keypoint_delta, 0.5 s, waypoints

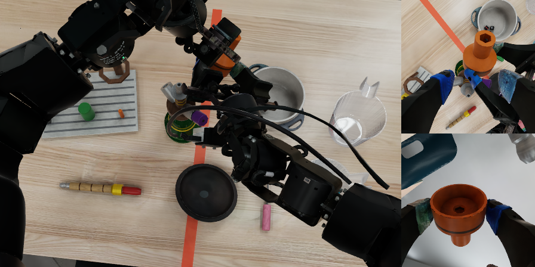R 26 690 347, -26 32 91, -85 -53 -5, 51. L 12 622 350, 31 92 22, 70 -6 -71, 48. Camera 897, 0 95 31, 100 0 0

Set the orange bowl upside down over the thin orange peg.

R500500500488493499513508501 L527502504495505493496499506
